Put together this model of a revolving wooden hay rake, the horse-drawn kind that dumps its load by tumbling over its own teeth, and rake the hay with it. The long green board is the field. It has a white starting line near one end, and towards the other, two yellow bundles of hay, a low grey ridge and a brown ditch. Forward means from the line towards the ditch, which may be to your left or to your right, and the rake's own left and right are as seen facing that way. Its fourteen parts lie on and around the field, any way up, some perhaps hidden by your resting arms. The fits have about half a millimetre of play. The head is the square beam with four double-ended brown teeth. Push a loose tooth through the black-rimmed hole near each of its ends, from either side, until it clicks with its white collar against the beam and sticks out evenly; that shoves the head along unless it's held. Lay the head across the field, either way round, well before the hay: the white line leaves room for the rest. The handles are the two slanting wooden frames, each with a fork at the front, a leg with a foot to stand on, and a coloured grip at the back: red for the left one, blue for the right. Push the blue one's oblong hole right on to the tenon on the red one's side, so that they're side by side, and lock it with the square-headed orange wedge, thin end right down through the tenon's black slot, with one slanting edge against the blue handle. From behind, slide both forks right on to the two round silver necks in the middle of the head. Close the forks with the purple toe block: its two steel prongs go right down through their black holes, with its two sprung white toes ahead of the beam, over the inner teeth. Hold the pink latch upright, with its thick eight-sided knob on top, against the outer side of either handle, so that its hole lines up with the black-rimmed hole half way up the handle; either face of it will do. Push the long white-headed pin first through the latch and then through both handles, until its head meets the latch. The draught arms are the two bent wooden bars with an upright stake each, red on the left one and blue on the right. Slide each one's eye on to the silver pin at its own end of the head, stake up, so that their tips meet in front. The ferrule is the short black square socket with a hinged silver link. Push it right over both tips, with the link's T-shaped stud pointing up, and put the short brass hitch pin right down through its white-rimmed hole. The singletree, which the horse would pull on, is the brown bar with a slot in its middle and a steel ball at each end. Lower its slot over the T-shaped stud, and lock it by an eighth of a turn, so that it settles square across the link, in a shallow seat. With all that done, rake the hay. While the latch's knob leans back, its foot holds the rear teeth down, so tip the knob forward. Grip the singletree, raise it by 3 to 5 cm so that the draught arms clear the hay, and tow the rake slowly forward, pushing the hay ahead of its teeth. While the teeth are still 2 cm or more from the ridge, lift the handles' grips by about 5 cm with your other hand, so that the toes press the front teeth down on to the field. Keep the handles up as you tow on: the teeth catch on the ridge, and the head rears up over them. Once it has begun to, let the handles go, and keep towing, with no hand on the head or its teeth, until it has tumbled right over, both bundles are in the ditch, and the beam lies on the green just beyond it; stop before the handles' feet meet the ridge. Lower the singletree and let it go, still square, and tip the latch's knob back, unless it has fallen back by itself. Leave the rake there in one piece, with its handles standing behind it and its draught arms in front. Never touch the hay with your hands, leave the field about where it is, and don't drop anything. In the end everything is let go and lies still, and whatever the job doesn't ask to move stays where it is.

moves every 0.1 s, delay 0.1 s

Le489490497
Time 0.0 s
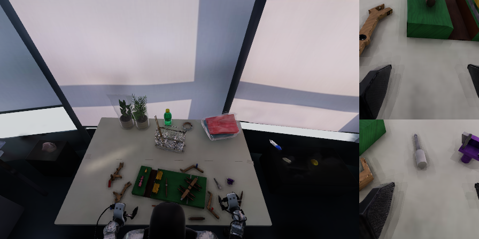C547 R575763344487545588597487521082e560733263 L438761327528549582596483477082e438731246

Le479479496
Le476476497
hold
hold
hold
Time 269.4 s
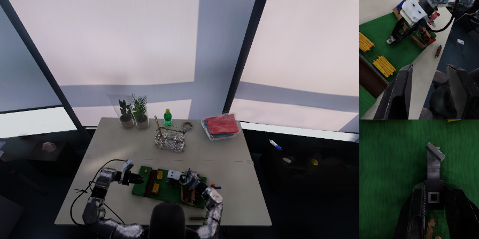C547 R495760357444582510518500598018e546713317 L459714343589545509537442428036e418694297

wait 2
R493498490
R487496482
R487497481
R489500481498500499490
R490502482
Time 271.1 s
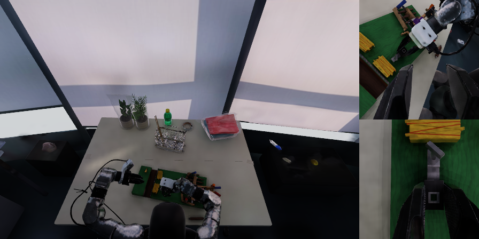C547 R486760346446583513518496598018e545717316 L459714343589545509537442428036e418694297

R499503495
R500503495
R500503495
R500503495
R500502497
R500501498
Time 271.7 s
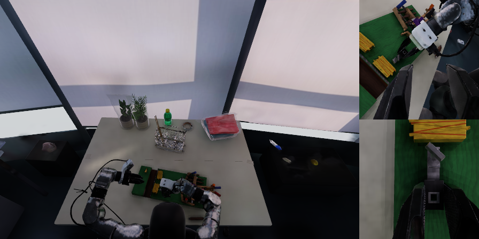C547 R486760345446583512518497598018e544717316 L459714343589545509537442428036e418694297

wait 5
R500500500500500500514
R500500500500500500514
R500500500500500500512
hold
hold
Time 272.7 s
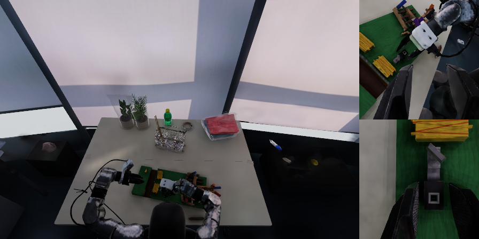C547 R486760345446583512518498598030e545717316 L459714343589545509537442428036e418694297

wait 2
R503493499
R506487499
R510477498500500500507
R512469498501499500507
R521469493501502502500 L510506499503504500500
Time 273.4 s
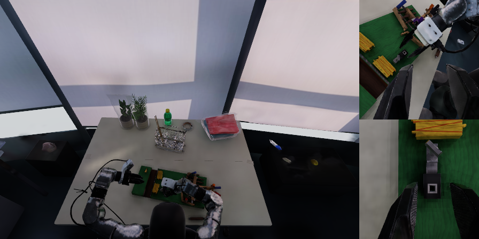C547 R489756344446583512519498598034e547716316 L459714343589545509537442428036e418694297

R528474489501505503500 L519513497506508500500
R532477486501507504500 L528516495509512499500
R521483490501504503500 L521509496508509498500
R522483491502504504500 L522509496508509498500
R526482490501505504500 L524511496508510498500
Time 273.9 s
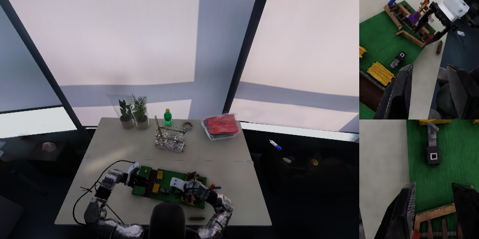C547 R500746340444581517525498597037e558713310 L466719342589545503530448420036e418697298

R534480488501508504500 L529515495509512498500
R521483491501505503500 L520510497507509499500
R521483490501505503500e522485477 L519512497508508500500
R525482490501505504500e525479470 L521515497508509500500
R533480487501507505500 L528519494509512500500
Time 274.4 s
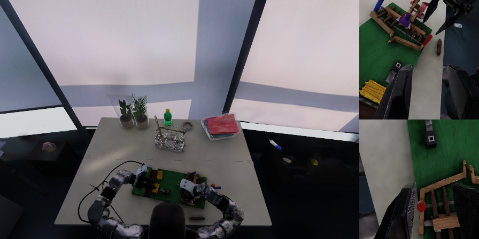C547 R512739335443579523535498594037e567710301 L476724340590543496517456412036e420702300

R518483491502504506500 L519514496507509500500
R519480492503504505500 L519514496507509500500
R523479491502505505500 L521516496507509500500
R533477489502507504500 L527519495509512500500
R519478496504504504500 L518514496507508500500
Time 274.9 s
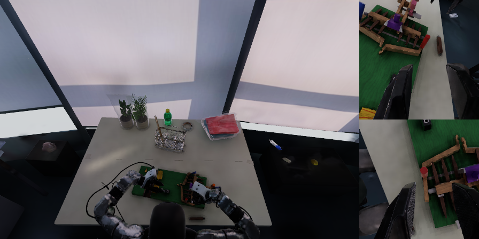C547 R525734329442576527544502590037e575702285 L486730338589543487502466406036e423707305

R521474498507504504500 L518514496507509500500
R527475496506505503500 L521516496507510500500
R537476492504508503500 L527519495509512500500
R528479498505506500500 L518513497507508501500
R517488501503504499500 L520514497509509501500
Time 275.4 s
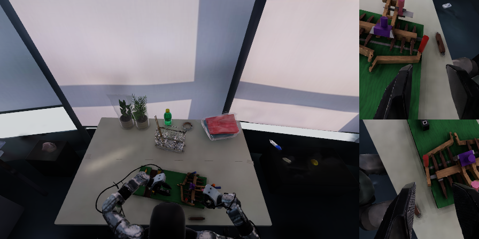C547 R534726324438571533549502587037e576703272 L495737336587544479488476404036e429713309

R507496502 L524515496509511500500
R505501501 L527517495510512499500
R505502501 L516512497507508500500
R504502501 L513509498506507501500
R503501501 L513508497505507500500
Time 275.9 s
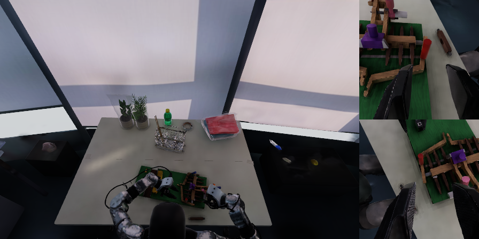C547 R537723324439570536551500586037e576703270 L504743334585546473476487404036e435717313

L515508496505507500500
L511507497505506500500
L510506497504505500500
L509504497504505500500
L509504497503505500500
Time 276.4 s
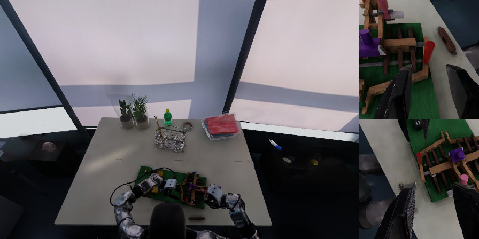C547 R537723324439571536552500586037e576703270 L508746334583547469469492405036e439719314

L509503497503505500500
L509503497503505499500
L507502497503503500500
L505500498502502500500
L503499498
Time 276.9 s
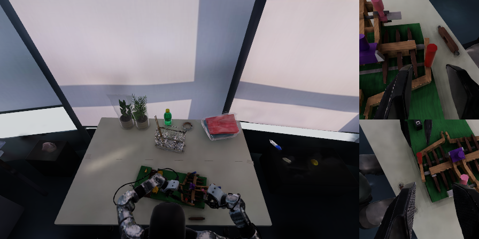C547 R537723324439571536552500586037e576703270 L511748333581548467465495406036e441720315

L502499498
L503499498
L503499498
L502499498
L501499498
hold
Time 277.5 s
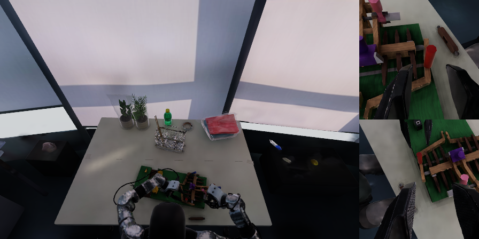C547 R537723324439571536552500586037e576703270 L511748333581548467464495407036e442719315

hold
hold
hold
L508510497502500499500
L517520494504499499500
L520522492503498499500
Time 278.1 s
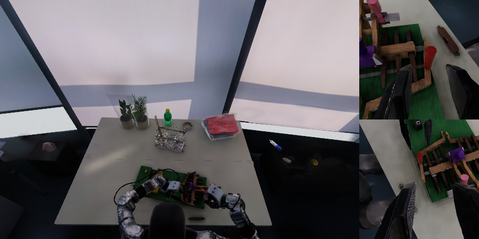C547 R537723324439571536552500586037e576703270 L513749332581548467464497407036e442720315

L517519493
L510511496
L504506498
L500503499500500501464
L500502499500500500464
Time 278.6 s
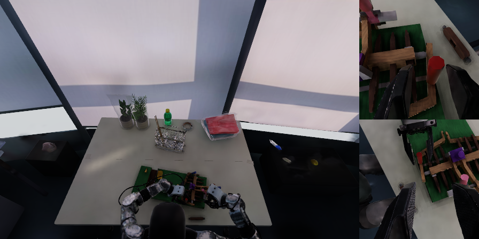C547 R537723324439571536552500586037e576703270 L518754330582549470466499406029e446724315

L500502498500500500477
L500501499500500500489
L500501499499500500489
L500501499499500500489
L499480499
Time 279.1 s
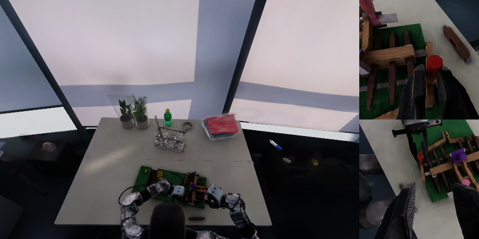C547 R537723324439571536552500586037e576703270 L519755330582549470466500406012e445723315

L499458499
L496467493500495500490
L495488488500491499490
L493506486500490500490
L494506490501492500490
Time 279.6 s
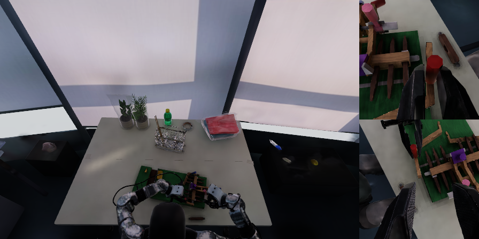C547 R537723324439571536552500586037e576703270 L516748327582551475472499404012e440721314

L497502495501495499490
L500502500501496499490
L502503503500496499490
L501505505500496500490
L501506505500497500490
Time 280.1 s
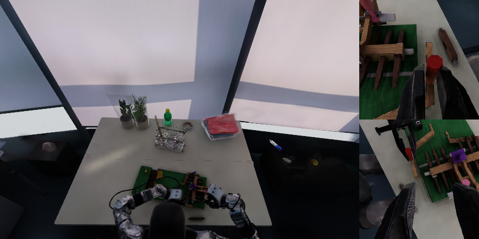C547 R537723324439571536552500586037e576703270 L515751326584552482479499402012e437722311

L501507505501497500490
L502508504501497500490
L502505503
L501502502
hold
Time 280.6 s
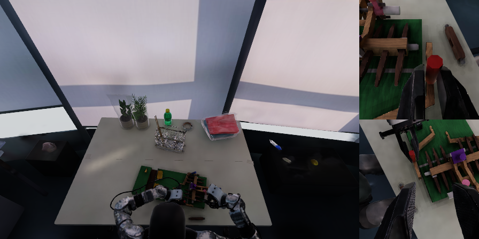C547 R537723324439571536552500586037e576703270 L516754327584552485483499401012e438724311

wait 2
L501499501500499499490
L502498502499498499490
L502498501
L501498501
L501497501
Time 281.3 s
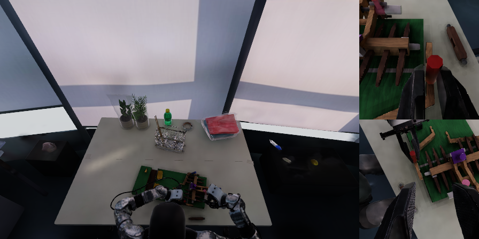C547 R537723324439571536552500586037e576703270 L516754327584552486484500401012e438724310

L501497500
L501498500
L501498500
hold
hold
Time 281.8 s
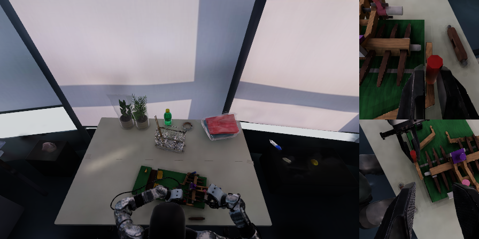C547 R537723324439571536552500586037e576703270 L516754328585552487485499401012e438724311

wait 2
L500499503
L501499506
L501499506
L501498506
L501499507
L501499508
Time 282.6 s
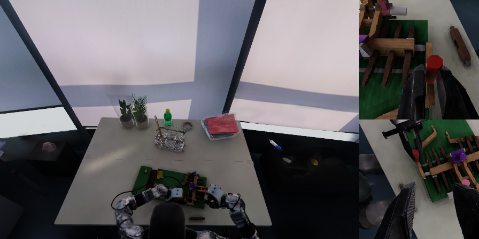C547 R537723324439571536552500586037e576703270 L516754329585551487485499401012e439724311

L501499510
L500499509
L500499506
L500499503
L500499502
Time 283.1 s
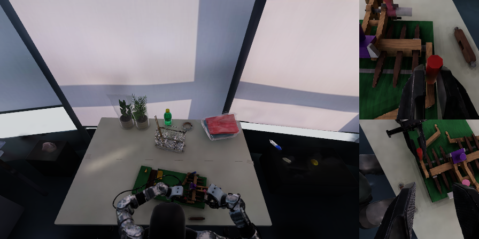C547 R537723324439571536552500586037e576703270 L517753331585551486485498401012e440724312

L500499502
L500499502
hold
hold
hold
hold
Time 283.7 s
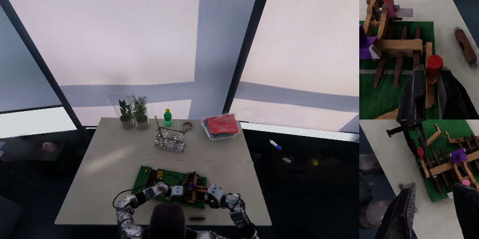C547 R537723324439571536552500586037e576703270 L517753332585551487485499401012e441724312

hold
L501500503
L501500505500498500490
L501500505
L500500502
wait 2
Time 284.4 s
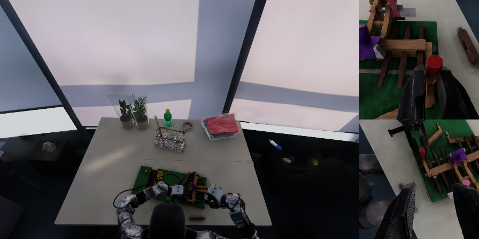C547 R537723324439571536552500586037e576703271 L517753333585552488486499401012e441724313

hold
R499507514499502502500 L500500500500500500514
R498514527499504503500 L500500500500500500514
R497517532498505505500 L500500500500500500511
R496520532496505506500
R496521534496505506500
R497521532496505505500
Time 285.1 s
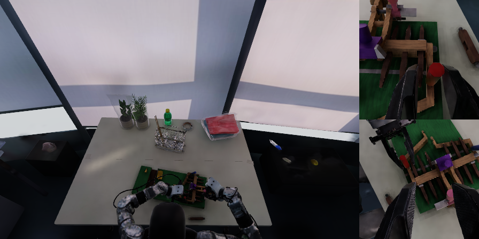C547 R537728336439568540556503583037e576703278 L517753333585551488486499401024e441723313

R497524531495505505500 L496498501
R498525532495506504500 L491495501
R499522532496506503500 L489493501
R500522533497506502500 L485489501500500499507
R499519534498505502500 L483487501499500499507
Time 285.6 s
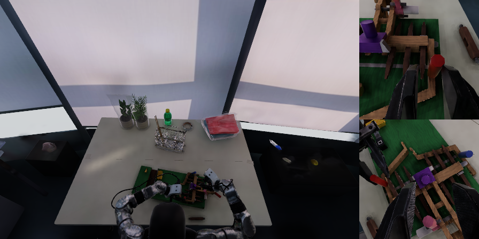C547 R535737351437566541563512577037e573708290 L514752334585552489487500401025e439722312

R498516533498504503500 L481487502
R500510522499503502500 L489491499
R500508518500503501500 L495495499
R498504517501502501500 L499498498
R495502519
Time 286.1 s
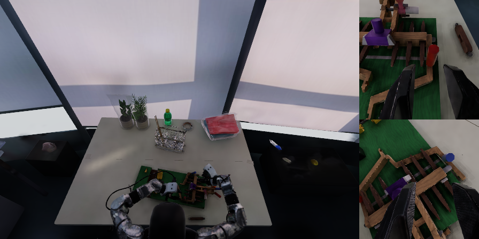C547 R536745361437565543567518572037e568712299 L509748335585552489487500401031e435720311

R497501516501501501500
R496500513
R496498512502500502500
R495497511
R495497511502500502500
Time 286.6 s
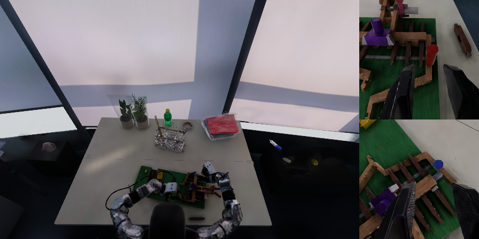C547 R536748366438565543569520569037e565713303 L509748334585551489487500401031e435720311

R495496511
R495495510
R495494507503499500500
R494493505503498500500
R494492504503498500500
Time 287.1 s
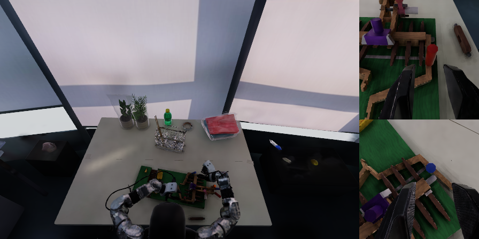C547 R536749369438565544570521568037e563713305 L509748334585551489487500401031e435720311

R494492504503498501500
R493492504503498501500
R493492504503498501500
R495493503
R497495502
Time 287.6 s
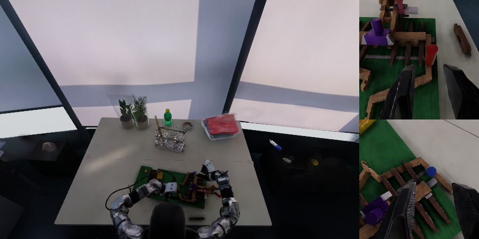C547 R535748369437564544570520569037e563713305 L509748334585551489487500401031e435720311

R498497501
R498498500
R499499500
hold
hold
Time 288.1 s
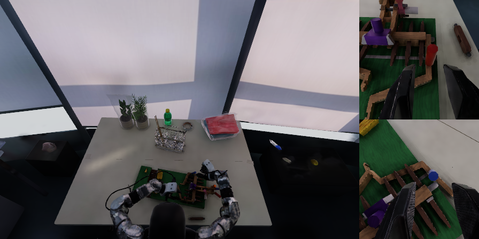C547 R534747370437563545569519570037e563713306 L509748334585551489487500401031e434720311

hold
R494511505 L500497501504497504500
R487521510501499500500 L500494501509493507500
R484524511 L500491501512490511500
R489520510 L501490501512490511500
R495511506 L500491502512489512500
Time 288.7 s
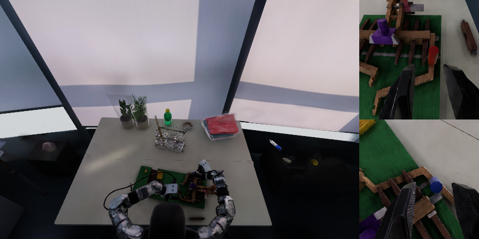C547 R529753372435562544568520571037e559716308 L509746334581558500494508401031e433718311

R499506503 L499493502512489512500
R501503500500500499463 L499495501508493508500
R500502500500499499463 L499498500504497504500
R499501499500499499476 L498500503
R499501499500499499489 L500500503
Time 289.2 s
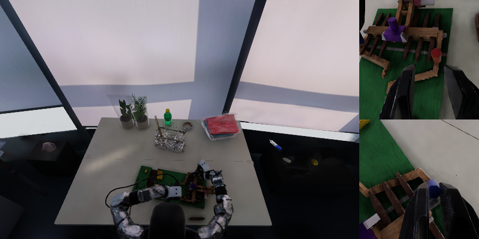C547 R529755374436562545568519570012e557716309 L509743334573566515502520402031e435715314

R499501499500500500489 L500500503
R500501499500500500489 L500500503
R497500502
R494500505
R492498507
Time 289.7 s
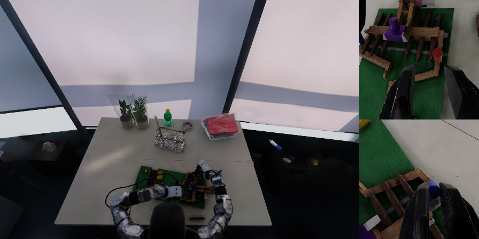C547 R528755374436562545568519571012e557716310 L509743335573566516503520402031e435715314

R492497508
R494492509
R494489510
R496482507497502496490
R496478503495503492490
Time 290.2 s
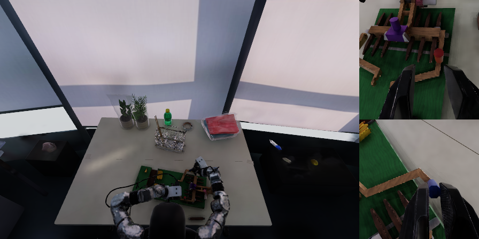C547 R525751378437563545568518571012e553714313 L509743335573566516503521402031e435715314

R498483500495502492490
R497492499493503490490
R496498499492504486490
R495499500490506482490
R497501499489507481490
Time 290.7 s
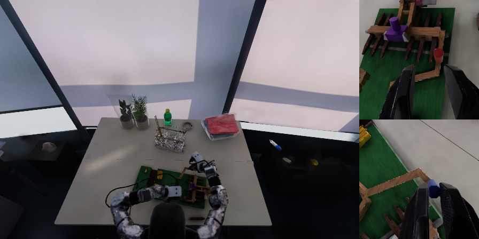C547 R522745379449575541573513567012e549707318 L509743335573567516503521402031e435715314

R499502499489507480490
R501503499489508480490
R503507498492506486490
R507510497495505491490
R508511498498502495490
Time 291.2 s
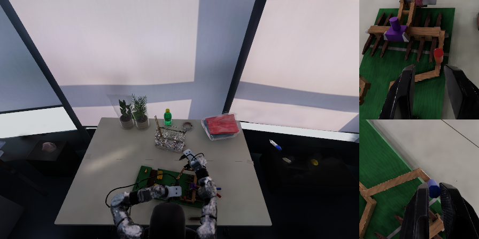C547 R519745378470590533580504560012e537700323 L509743335573567516503521402031e435715314

R503510498499501497490
R503511498
R501509499500500498490
R500506499
R500503500
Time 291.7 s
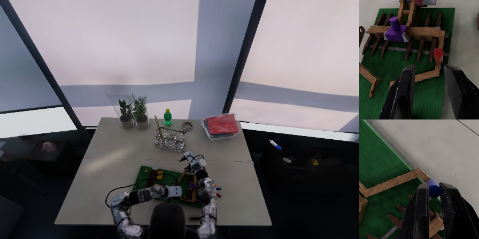C547 R521750377474591532581503559012e537701323 L509743335573567516503521402031e435715314

hold
hold
hold
R499502499501501496490
R498504498502501494490
R498503498501501495490
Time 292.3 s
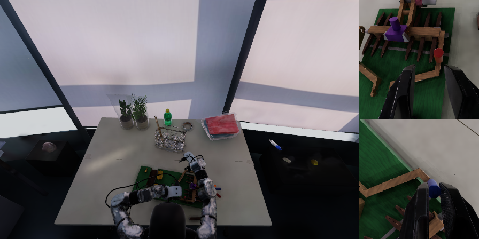C547 R521751377477592532581500558012e537702323 L509743335573567516503521402031e435715314

R498501499
hold
hold
hold
R499499499
R499499499
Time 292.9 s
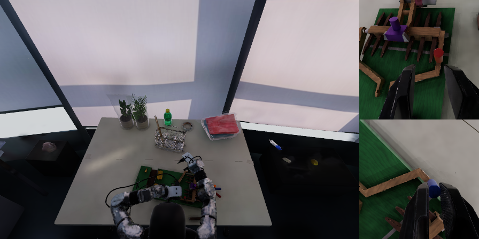C547 R521752377480592533581497558012e537703323 L509743335573567516503521402031e435715314

R499499499
hold
R500500497
R500501495
R499501494
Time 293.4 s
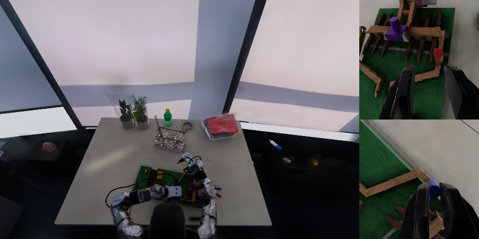C547 R521751376481592534581496558012e537703323 L509743335573567516503521402031e435715314

R498501494
R498500493
R499500492
R499500494
R499500497
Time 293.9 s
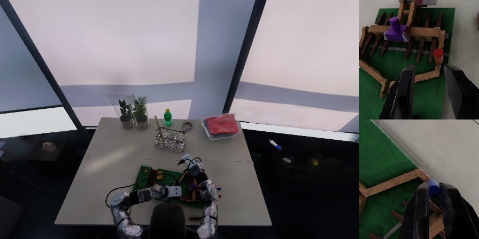C547 R520751374481592533581496558012e540705322 L509743335573567516503521402031e435715314

hold
hold
hold
hold
hold
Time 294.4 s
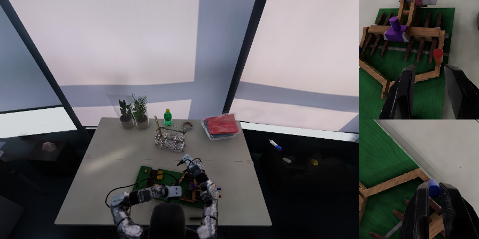C547 R520751373481592533581496558012e540705322 L509743335573567516503521402031e435715314

hold
R500500497
R500500494500501501490
R500500495
R499499497
hold
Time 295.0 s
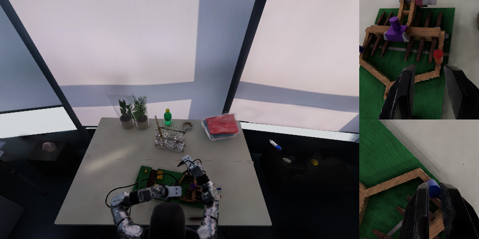C547 R520751372480592533582497557012e541707321 L509743335573567516503521402031e435715314

hold
hold
hold
R500500500500500500514
R500500500500500500514
R500500500500500500512
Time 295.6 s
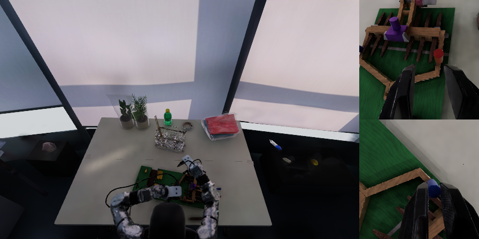C547 R520751372480592534582497557017e542707321 L509743335573567516503521402031e435715314

hold
hold
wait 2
R501493498
R502486497
R504475494500500500506
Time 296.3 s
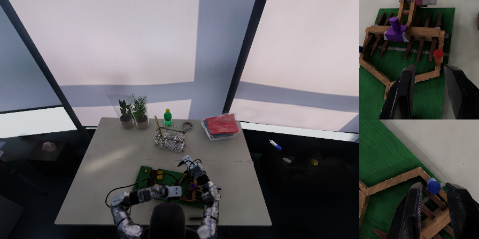C547 R520750371481592533582497557024e543706321 L509743335573567516503521402031e435715314

R503467493501499500506
R509476481499499506506
R513489470498498513500
R507497473497497513500
R500498473498495514500
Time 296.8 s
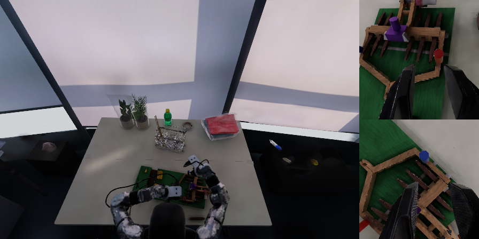C547 R527742365475591533583502555032e552703317 L509743335573567516503521402031e435715314

R502497476499496513500
R510497477499499513500
R501494487501498510500e518495485
R500494490500498508500e516491486
R501498489499499507500
